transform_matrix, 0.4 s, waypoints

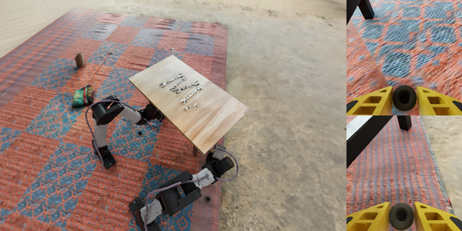R 518 -248 51, 69 39 -61, 46 -89 -4, 23. L 493 202 39, 85 5 -53, 1 -100 -7, 23. Camera 148 -276 909, 36 40 -84, 75 -67 0
right matrix: 0.555 0.461 0.692 0.518 0.249 -0.886 0.391 -0.248 0.793 -0.044 -0.607 0.051; gripper: 0.023
left matrix: 0.534 0.014 0.846 0.493 -0.055 -0.997 0.051 0.202 0.844 -0.074 -0.531 0.039; gripper: 0.023

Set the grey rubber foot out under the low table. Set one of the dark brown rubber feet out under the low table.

right matrix: 0.453 0.630 0.631 0.628 0.349 -0.776 0.525 -0.266 0.820 -0.018 -0.571 0.054; gripper: 0.012
left matrix: 0.441 0.076 0.895 0.606 0.028 -0.997 0.071 0.204 0.897 -0.006 -0.441 0.042; gripper: 0.013
